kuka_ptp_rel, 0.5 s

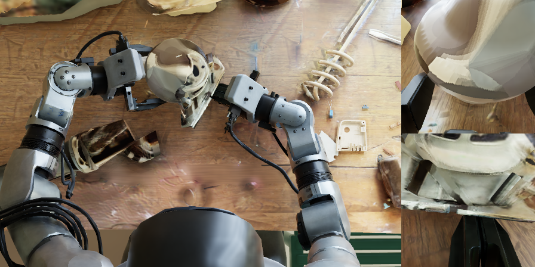R joints -35 -12 12 37 2 -13 56, 306 -4 18, 35 89 -31, 93 -37 -2, 0. L joints -48 45 -39 35 -30 -5 -62, 321 79 43, 18 -85 -49, -98 -20 0, 81. Camera 135 11 865, 11 -1 -99, 2 -100 1

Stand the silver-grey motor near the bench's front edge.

R: PTP_REL {A1 -0.53, A2 0.18, A3 0.06, A4 0.95, A5 -0.04, A6 -0.48, A7 -0.13}
L: PTP_REL {A1 -0.30, A2 -0.32, A3 -0.16, A4 -0.03, A5 0.07, A6 0.34, A7 0.28}
L: GRIP(81.8)
